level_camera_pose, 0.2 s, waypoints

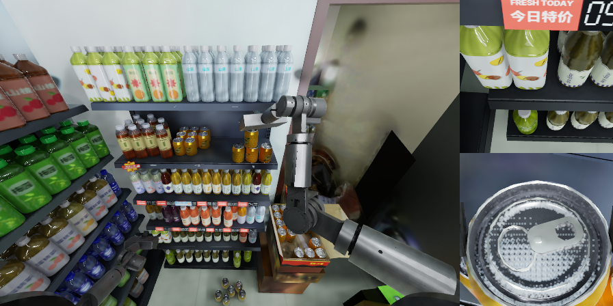R 102 308 670, -17 58 80, 98 -1 21, 57. L -540 1064 576, -1 68 73, 100 0 1, 96. Base. Camera 521, 0 56 83, 100 1 0
R526577417483558580598499521057 L365766394499568573600500501096 B500500500

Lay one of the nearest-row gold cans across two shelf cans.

R521580424483558579598500521016 L365765394499568573600500501096
